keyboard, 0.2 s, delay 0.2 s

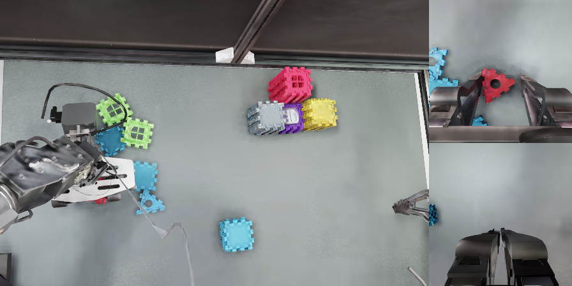R 448 608 10, -43 90 6, 90 43 7, 0. L -71 692 35, 1 99 -13, -99 -1 -12, 46. Camera 713, 20 96 17, 98 -20 0

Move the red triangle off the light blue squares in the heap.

L> d2 r1 w1 x7
